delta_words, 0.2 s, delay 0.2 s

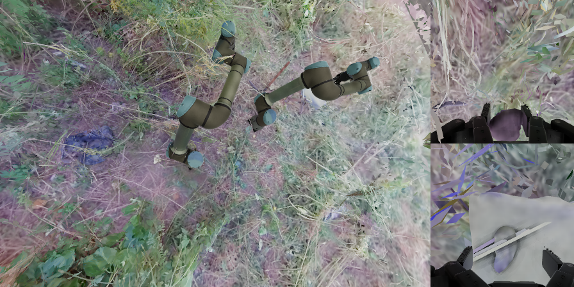R 1293 954 660, 0 100 0, -59 0 -81, 88. L 341 939 738, 34 91 21, -61 4 79, 42. Camera 1243, 24 97 10, 97 -24 0

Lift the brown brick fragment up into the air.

L right 30 up 9 near 12 tipaway 3 cw 8 tipleft 1 close 40
